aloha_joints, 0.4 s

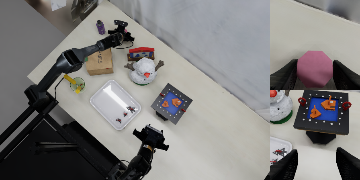R joints -3 57 -42 22 39 -31, 279 -267 252, 68 19 -71, 26 -96 0, 55. L joints -13 150 -122 35 38 -58, 626 259 26, 58 25 -77, 39 -92 -1, 50. Camera 170 -243 1273, 18 16 -97, 67 -74 0
[-0.227, 2.621, -2.125, 0.608, 0.657, -1.012, 0.50, -0.055, 0.990, -0.741, 0.387, 0.688, -0.541, 0.55]

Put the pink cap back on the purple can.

[-0.223, 2.621, -2.125, 0.608, 0.657, -1.012, 0.36, -0.055, 0.990, -0.741, 0.387, 0.688, -0.541, 0.55]
